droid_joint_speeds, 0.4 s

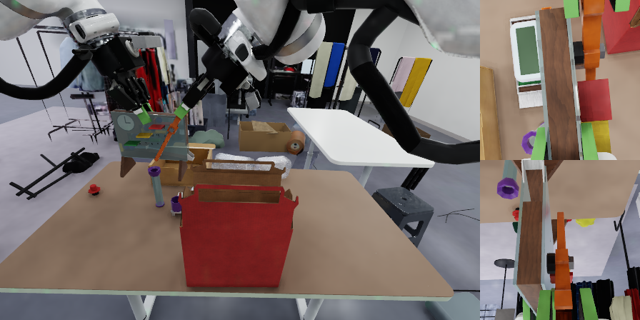R joints 8 8 37 -89 28 124 127, 462 142 390, 2 65 -76, -100 3 0, 23. L joints -32 -12 22 -104 -21 96 85, 493 241 359, -1 -42 -91, -100 3 0, 26. Camera -19 17 532, 87 -3 -49, -1 -100 6

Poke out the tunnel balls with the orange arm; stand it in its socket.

[0.00, -0.02, 0.01, -0.03, 0.02, 0.01, -0.01, 1.00, 0.00, 0.00, 0.00, 0.00, 0.00, 0.00, 0.00, 1.00]
